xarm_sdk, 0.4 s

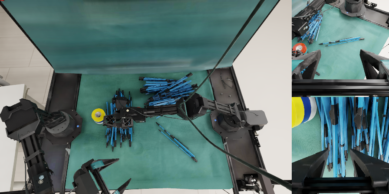R -17 176 58, 1 32 -95, -2 -95 -32, 33. L -258 96 365, 49 -76 -43, -84 -55 1, 70. Camera -287 19 980, 43 -2 -90, -4 -100 0
right.set_servo_cartesian([-16.6, 176.2, 57.7, -161.2, 0.1, -1.3])
right.set_gripper_position(401)
left.set_servo_cartesian([-258.3, 96.2, 365.1, 178.3, -64.2, -55.4])
left.set_gripper_position(849)

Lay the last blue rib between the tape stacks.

right.set_servo_cartesian([-20.2, 163.5, 72.0, -161.3, 0.1, -0.3])
right.set_gripper_position(405)
left.set_servo_cartesian([-258.5, 95.9, 365.0, 178.5, -64.2, -55.6])
left.set_gripper_position(850)
